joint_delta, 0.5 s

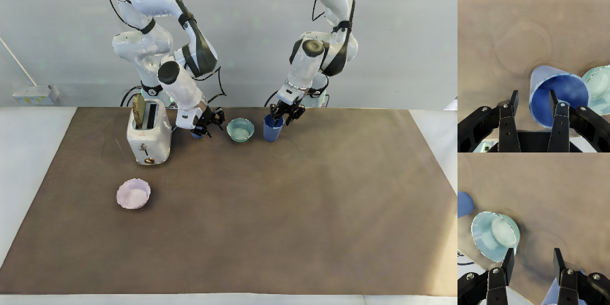R joints 12 -3 17 -132 30 127 -12, 403 -81 122, -16 35 -92, 37 -85 -39, 49. L joints -19 -24 -16 -155 -17 134 -23, 332 189 95, 1 -12 -99, 8 -99 12, 48. Camera 1047 -36 891, -58 1 -82, 0 100 1

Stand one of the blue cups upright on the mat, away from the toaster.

R531477531448521552523499 L502496500499500499503501
